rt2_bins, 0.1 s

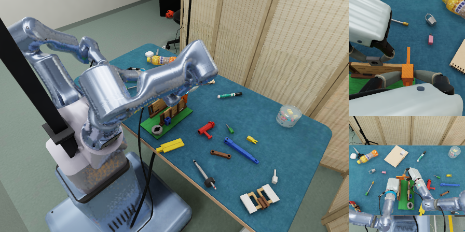R 464 10 149, -4 76 -64, 100 4 -2, 17, tips -6 77 132, -4 118 139, -12 86 85, -30 85 81, -49 91 78. L 387 58 111, 0 -16 -99, 100 0 0, 30, tips -8 69 134, -6 122 142, 5 86 86, 23 87 81, 41 93 79. Camera -130 -521 780, 49 47 -73, 68 -73 0

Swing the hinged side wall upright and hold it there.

0 128 128 126 128 128 128 255 128 128 128 128 128 128 128 128 128 128 128 128 128 128 128 128 128 128 128 128 128 255 128 128 128 128 128 128 128 128 128 128 128 128 128 128 128
